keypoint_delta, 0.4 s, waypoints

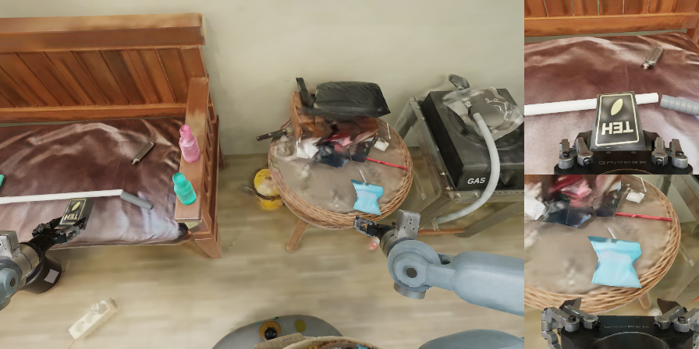R 331 824 309, 11 79 61, 99 0 -17, 101. L -585 868 329, 5 64 77, 100 0 -6, 66. Camera 939, 0 87 49, 100 0 0

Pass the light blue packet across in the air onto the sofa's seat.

R501500500495501501504500499 L496504501459502502541502497
